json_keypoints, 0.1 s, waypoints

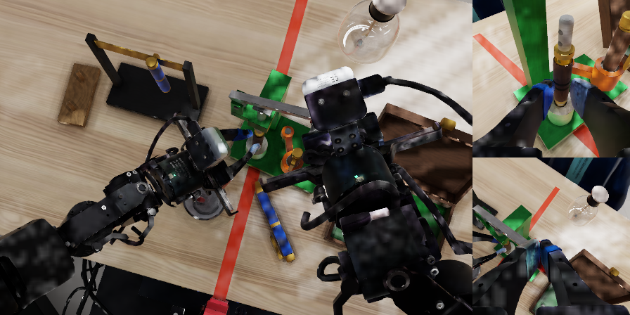R 321 -70 309, 72 27 -64, 51 -83 22, 0. L 325 7 89, 69 -67 -27, -70 -71 -2, 15. Camera 135 -21 818, 21 6 -98, 27 -96 0
{"right": {"points": [234.6, -102.1, 386.1, 316.1, -61.4, 307.3, 326.2, -78.1, 311.7]}, "left": {"points": [242.4, 87.7, 121.9, 312.8, -5.2, 88.5, 337.6, 20.0, 89.4]}}

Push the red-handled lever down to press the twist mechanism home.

{"right": {"points": [229.9, -126.6, 340.6, 312.2, -86.4, 262.4, 320.2, -104.7, 264.1]}, "left": {"points": [241.7, 87.4, 121.3, 318.2, 0.3, 88.7, 332.1, 14.7, 89.1]}}
